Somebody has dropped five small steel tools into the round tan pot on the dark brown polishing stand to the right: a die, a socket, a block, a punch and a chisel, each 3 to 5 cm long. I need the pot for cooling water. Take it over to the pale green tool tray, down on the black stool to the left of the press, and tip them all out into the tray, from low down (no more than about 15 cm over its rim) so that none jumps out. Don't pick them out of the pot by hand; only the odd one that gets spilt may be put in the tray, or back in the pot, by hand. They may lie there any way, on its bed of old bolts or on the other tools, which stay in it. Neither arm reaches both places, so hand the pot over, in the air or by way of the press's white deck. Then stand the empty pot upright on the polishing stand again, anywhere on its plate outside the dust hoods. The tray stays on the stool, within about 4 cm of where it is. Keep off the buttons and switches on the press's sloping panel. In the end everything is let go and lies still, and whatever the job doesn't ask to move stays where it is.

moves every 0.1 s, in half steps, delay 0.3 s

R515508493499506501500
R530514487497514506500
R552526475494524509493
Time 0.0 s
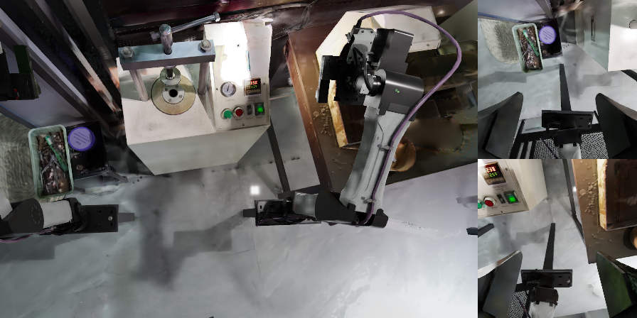C577 R585682326499588547600500502087 L406683320498589546600499507087

R563526467496528513493
R579534457497536517489
R587536448499542518492
R602542441499548521486
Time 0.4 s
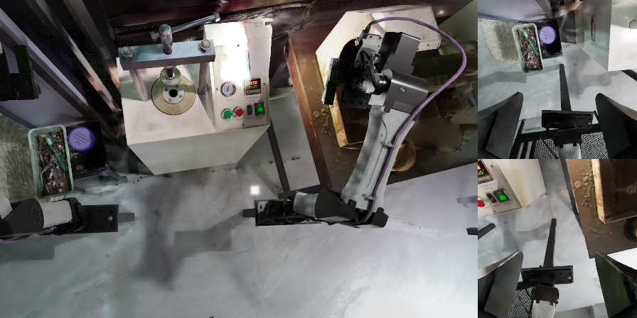C577 R592686324502590543600502492083 L406683320498589546600499507087

R612548439497552523491
R621558439498554525487
R625570443493554527491
R627584447491552530488
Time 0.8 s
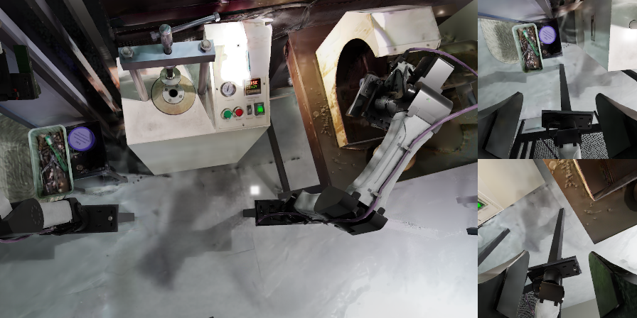C577 R613695312507593535590510457065 L406683320498589546600499507087

R625588449491554530493
R622588449493554527491
R622584452496558524494
R618572459496556518493
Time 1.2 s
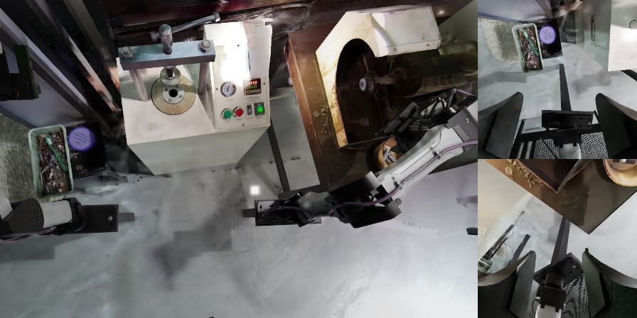C577 R636709300504597525568516429051 L406683320498589546600499507087

R611568463496552516500
R592558469495546514500
R576552471495540514500
R555540475493534513500
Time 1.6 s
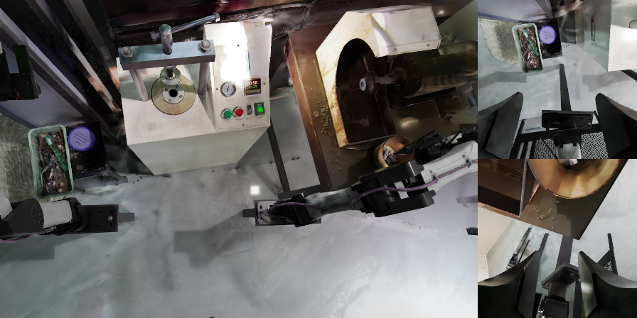C577 R654723292499598520545518413044 L406683320498589546600499507087

R544532478493528510500
R520516486494518509500
R506504491496512507500
R497498494497506506500
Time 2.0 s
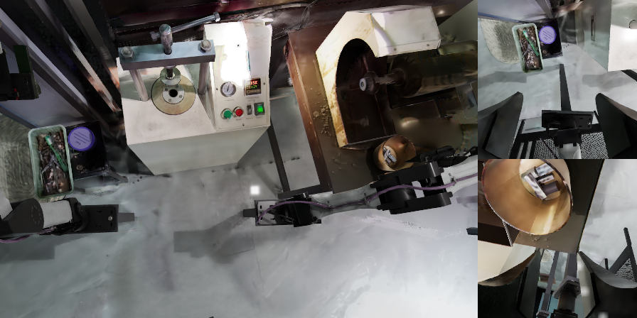C577 R668733287498598518525518405043 L406683320498589546600499507087

R494496494497506506500
R494498494497504506500
R494498494497504506500
R491498494497504506500
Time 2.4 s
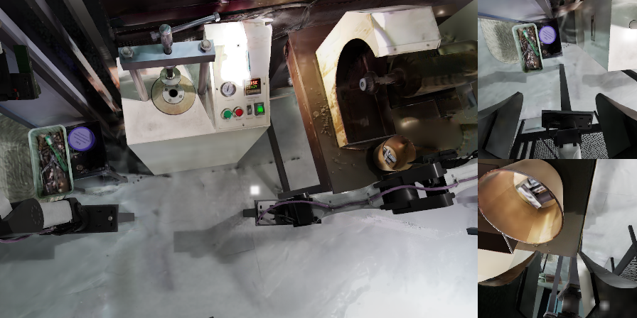C577 R669734287498598518522518404043 L406683320498589546600499507087

R489500494497502509500
R489502494499502507500
R491502497
R493500499
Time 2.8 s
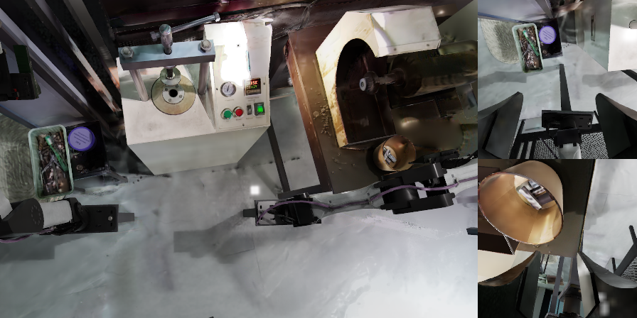C577 R670734287498598518520518404043 L406683320498589546600499507087

R494500500
hold
hold
hold
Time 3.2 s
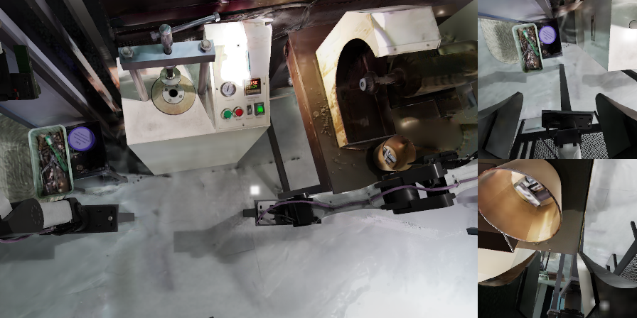C577 R669734286496598517519517403043 L406683320498589546600499507087

R497512503
R499526504
R499550510
R507566515
R514578520501498493500
R523582522501498490500
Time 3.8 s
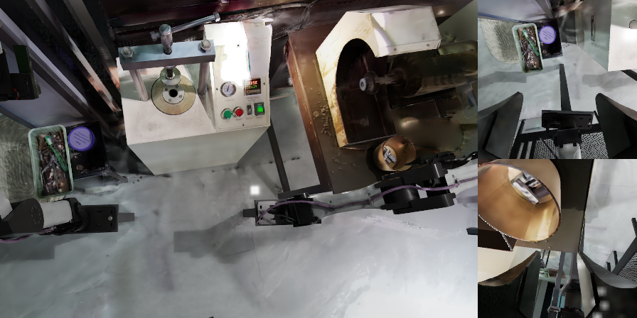C577 R667737286493598516518517403043 L406683320498589546600499507087

R524574524503498489500
R522566524501498490500
R521542518501498490500
R521524515501498490500
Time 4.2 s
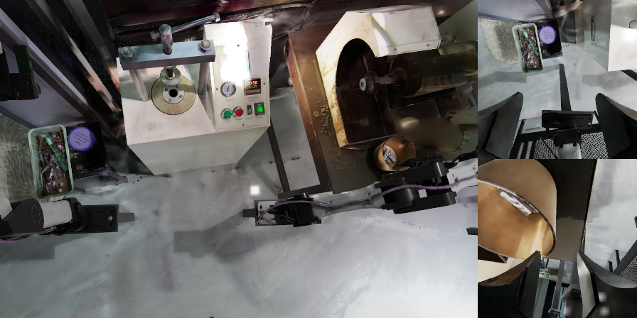C577 R666748286491598516518517403043 L406683320498589546600499507087

R516514513503498491482
R511512511501498493482
R509512511501498496489
R507508510
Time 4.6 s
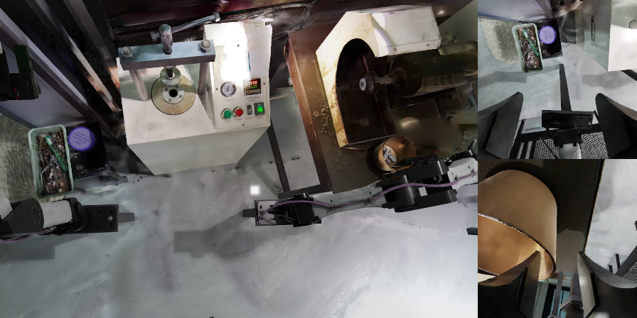C577 R667752287494598516518517403036 L406683320498589546600499507087

R506506506
R503504503
R503502500500500500475
R500500500500500500475
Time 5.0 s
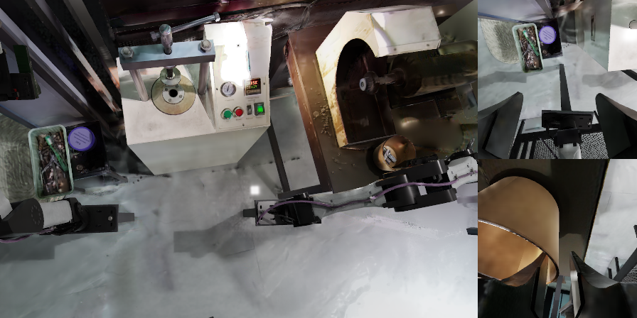C577 R668753288495598517519517403025 L406683320498589546600499507087

R500500500500500500489
R499500499500498500494
R500500500500498500494
R500500500500498500494
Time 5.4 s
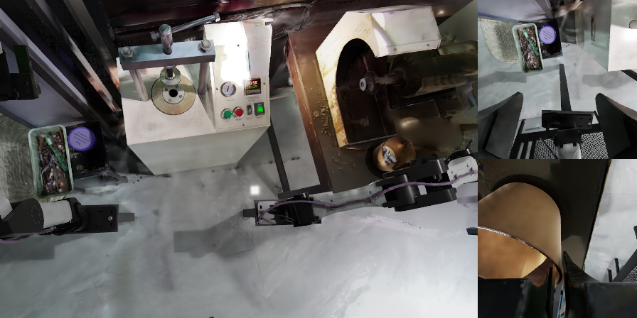C577 R669753289496598517519517403007 L406683320498589546600499507087

R500486497
R499472496
R497448494
R497424492
R497414492
R496412493
R490430493
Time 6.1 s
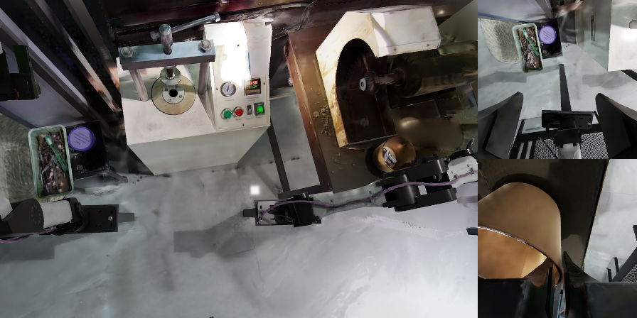C577 R669751288495599515519516403007 L406683320498589546600499507087

R487442493
R489452494
R493454496
R496454499504498496494
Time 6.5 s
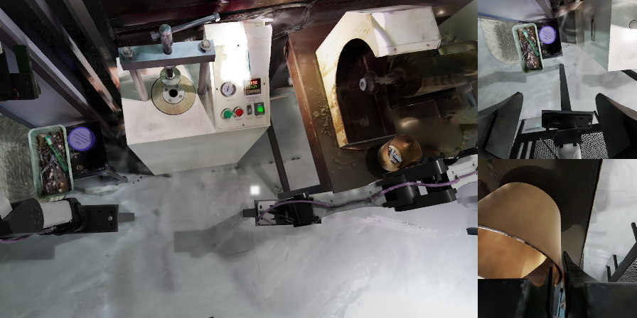C577 R669747288495599515519516403007 L406683320498589546600499507087

R497454497504498496494
R499456499504498496494
R500460500506500494494
R501468501506500494494
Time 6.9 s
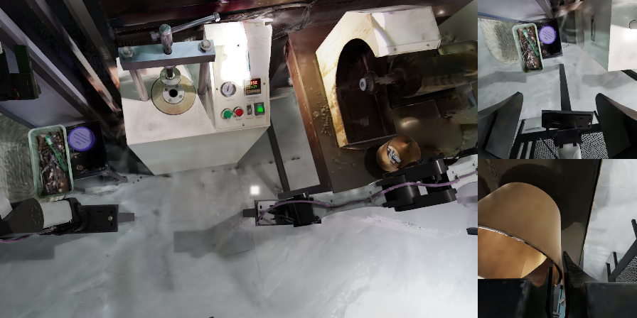C577 R668746288493599514519516403007 L406683320498589546600499507087

R501480501
R501494504
R500504506
R500506506
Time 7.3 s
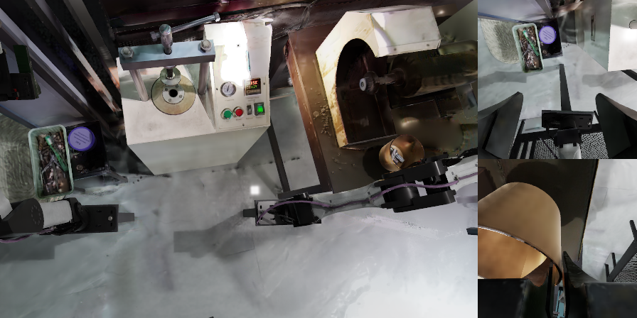C577 R668740287496599515520516403007 L406683320498589546600499507087

R500506506
R501506504
R500506503
R501506501
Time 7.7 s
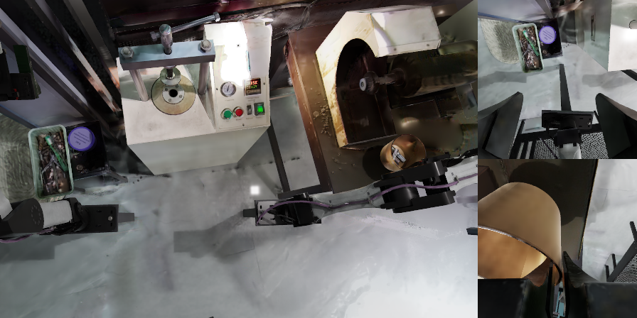C577 R668740287496599516520517403007 L406683320498589546600499507087

R501506501
R501506501
R500506500
R500506500
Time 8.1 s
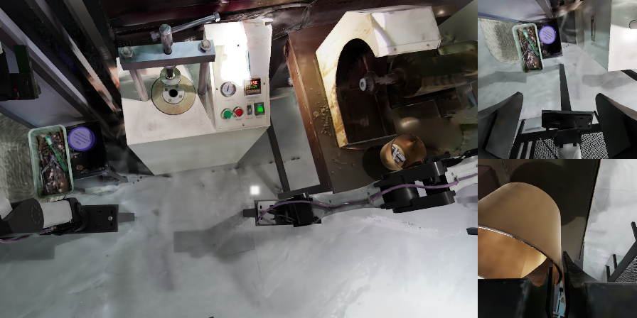C577 R668740288495598517520517404007 L406683320498589546600499507087

R501506501
R501506501
R500506500
R500506500
R487502496499494501494
R474498492499486501494
R452490487499474501494
R436476482499466499494
R416460483500454494494
R404454487501446490494
R380462495500432492494
R364470496498424493494
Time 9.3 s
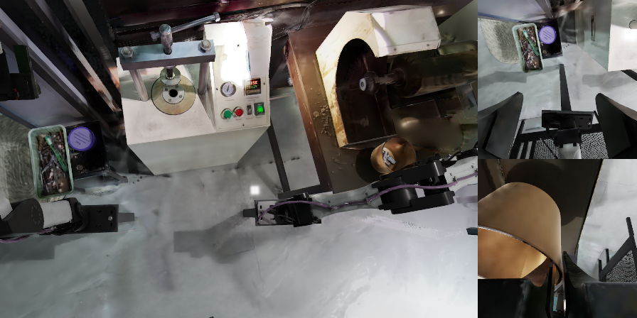C577 R660742285489598515528518406007 L406683320498589546600499507087

R353480499497418494494 L511508491501504501500
R347486499497418494494 L525514483503506500500
R346494504497418494494 L545524468506512500495
R346502506497418494494 L557518461514514503495
